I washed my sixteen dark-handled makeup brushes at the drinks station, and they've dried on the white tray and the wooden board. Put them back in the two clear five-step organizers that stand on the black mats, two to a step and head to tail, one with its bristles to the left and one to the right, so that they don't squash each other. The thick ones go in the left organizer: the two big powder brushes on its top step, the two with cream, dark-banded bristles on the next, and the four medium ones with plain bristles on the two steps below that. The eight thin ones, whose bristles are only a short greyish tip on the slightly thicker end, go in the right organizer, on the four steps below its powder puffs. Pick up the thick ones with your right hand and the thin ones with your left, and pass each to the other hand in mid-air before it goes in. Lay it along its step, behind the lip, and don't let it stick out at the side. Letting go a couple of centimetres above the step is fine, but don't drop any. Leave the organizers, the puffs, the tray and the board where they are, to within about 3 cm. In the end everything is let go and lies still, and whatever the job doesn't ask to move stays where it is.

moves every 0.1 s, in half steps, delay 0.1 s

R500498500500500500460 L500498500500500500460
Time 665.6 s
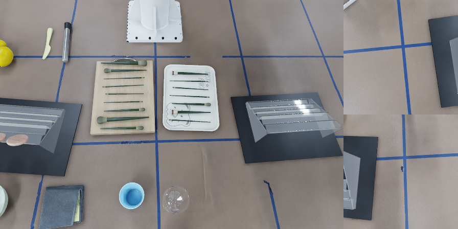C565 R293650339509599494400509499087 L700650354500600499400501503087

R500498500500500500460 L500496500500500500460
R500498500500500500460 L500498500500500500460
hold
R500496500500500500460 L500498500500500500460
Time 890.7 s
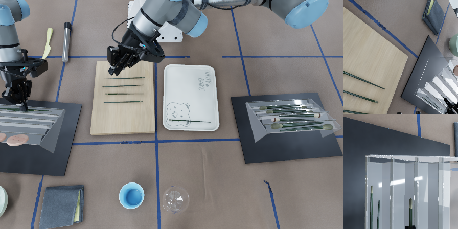C565 R382684334497581442496441419004 L463659357445577466438436455021

L695650412562428459500
L737652408568410455500
L700620426556424463500
L732616427560408459500
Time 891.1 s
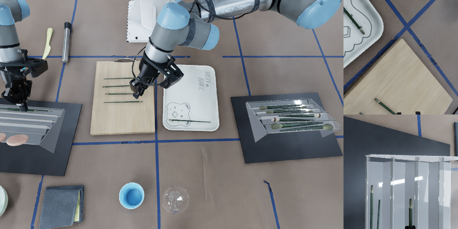C565 R381684334497581442496442419004 L485677346468591476446461425021

L739600436558402459500
L691574453544420468500
L682560461540422470500
L641542475529438475500
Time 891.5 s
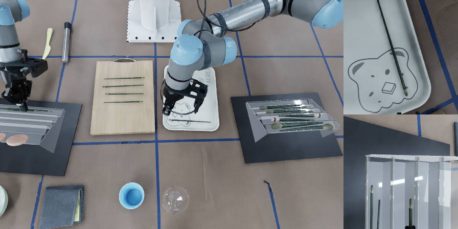C565 R381684334497581442496442419004 L511689338490599490474488404021

L601528483521456483500
L565516491513472489500
L536510496508484494500
L520506499504492496500
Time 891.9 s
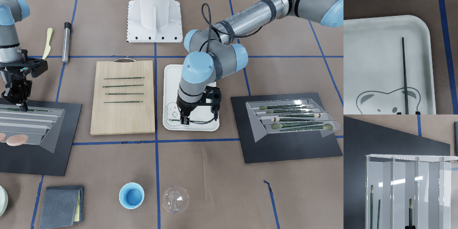C565 R381684334497581442496442419004 L524693335499600499494499400021

L512504501
L508502500
L504502500
hold
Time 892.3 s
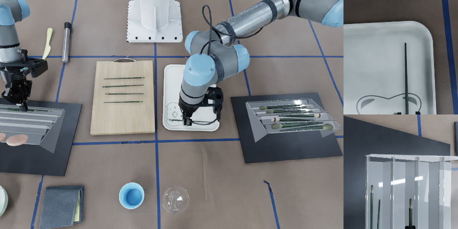C565 R381684334497581442496442419004 L526694335500600500496500400021

hold
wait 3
R504504498 L498504500500500500493
R508508496 L498508500500500500493
R510512495 L496512500500500500493
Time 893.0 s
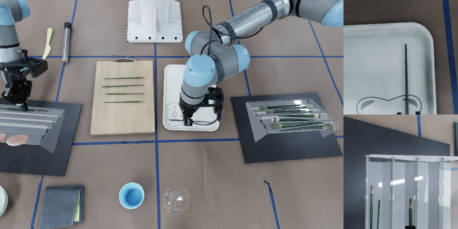C565 R382684334497581442496442419004 L526694335500600500497500400021

R510516495 L496514500
R510516495 L494512502
R508516496 L492512502
R506516496 L492512502
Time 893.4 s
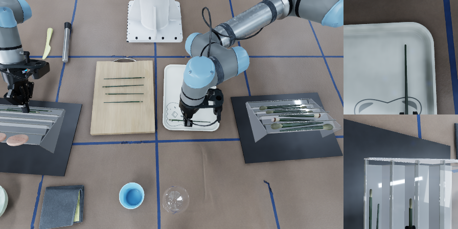C565 R383685333498581441496441419004 L526696335501600500497500400014

R506518496 L492510502
R504516496 L494510504
R504516496 L494510504
R504514498 L494510504
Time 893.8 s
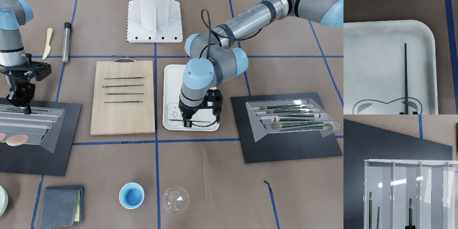C565 R384687332497581442496441419004 L526697335501600500497500400014

R504512498 L494508502
R504512498 L494508502
R502510500 L494508502
R502508500 L494508502
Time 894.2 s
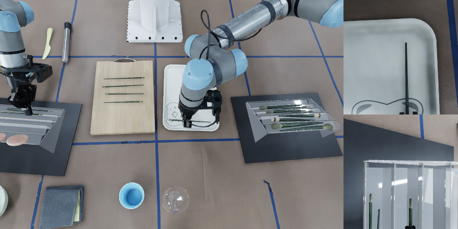C565 R384688332497581442496441419004 L526698335501600500497500400014

R502508500 L494508502
R500508500 L494508502500498502500
R500508500 L494508502
R500506500 L494506502
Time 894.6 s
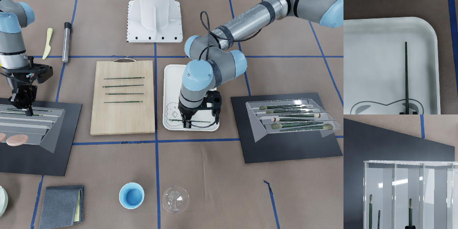C565 R384689331497581442496441419004 L526699335500600500497500400014

R500506500 L494508504
R502504502 L494506504
L494506504
L494504504
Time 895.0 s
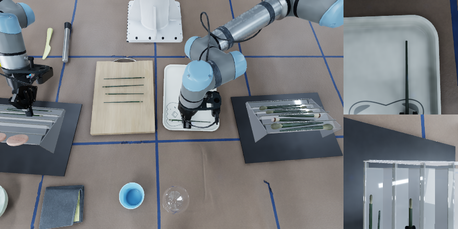C565 R384689331497581442496441419004 L525700335500600500498500400014

L494504502
L494502502
L494502502
L496502502
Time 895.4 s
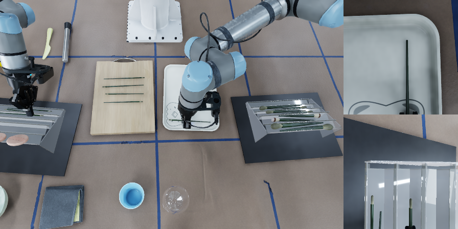C565 R384690332497581442496442419004 L525700335500600500498500400014

L496502502
L498504502
hold
hold
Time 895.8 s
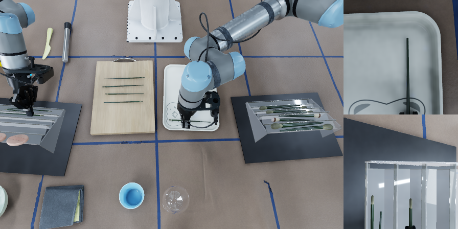C565 R384690332497581442496442419004 L525701335500600500498500400014

hold
hold
hold
hold
L502504500
L502504500
L502504500
L500500500
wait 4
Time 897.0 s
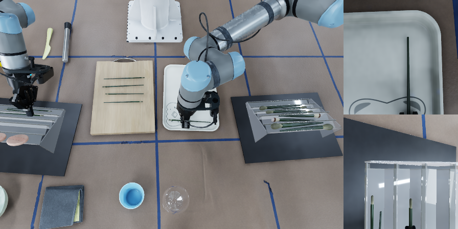C565 R384690332497581442496442419004 L524700335499600500498500400014

hold
L504498500
L506498500
L506498500
L506498500
L504498500
L504498500
L504498500
hold
R500500500500500500514
R500500500500500500505
